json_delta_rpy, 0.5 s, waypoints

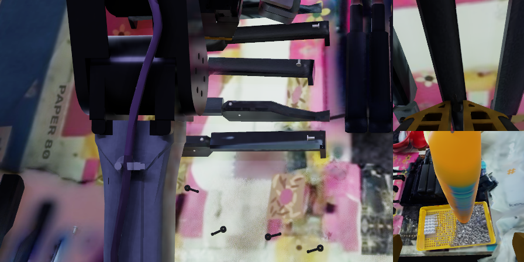R 191 -218 311, 83 0 -56, 0 -100 -1, 93. L 501 164 41, 4 1 -100, -100 7 -4, 6. Camera -109 2 714, 55 22 -81, 12 -98 -18

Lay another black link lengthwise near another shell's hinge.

{"right": {"position": {"x": 0.0, "y": 0.2, "z": 0.1}}, "left": {"position": {"x": 3.1, "y": -4.0, "z": -1.1}, "rotation": {"roll": 0.0, "pitch": -0.7, "yaw": -0.2}, "grip": 0.20}}
